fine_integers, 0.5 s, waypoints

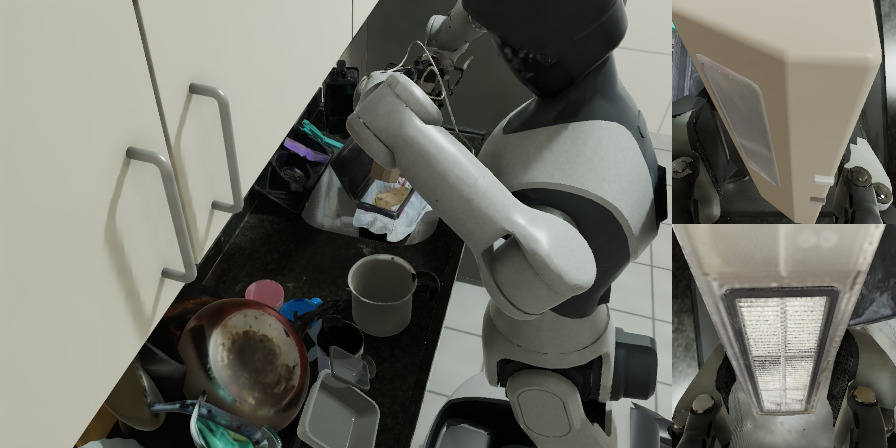R 341 -374 158, 10 78 -62, 99 -12 1, 61. L 354 -263 207, 8 -69 -72, -99 0 -11, 63. Camera 39 899 1034, 27 -68 -68, -93 -36 -1
34104,-37440,15780,-17942,-15945,-8811,6104,35398,-26318,20721,17738,-18459,8162,6301

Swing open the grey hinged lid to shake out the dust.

34693,-31076,17756,-16897,-14731,-10107,4413,35954,-22377,22041,16227,-16636,9560,2308
